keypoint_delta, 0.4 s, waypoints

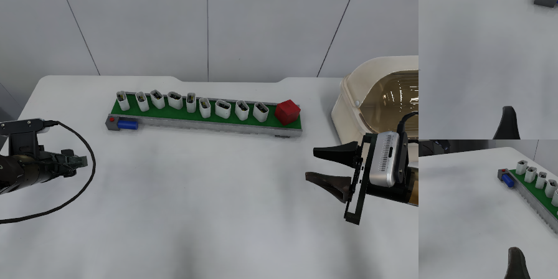R 194 421 243, -84 32 44, 44 -8 89, 46. L -329 516 304, -6 80 60, 99 -2 14, 56. Camera 677, 0 82 58, 100 0 0

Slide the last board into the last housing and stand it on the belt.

R500500500498500496502500504 L499499499489497505498494504
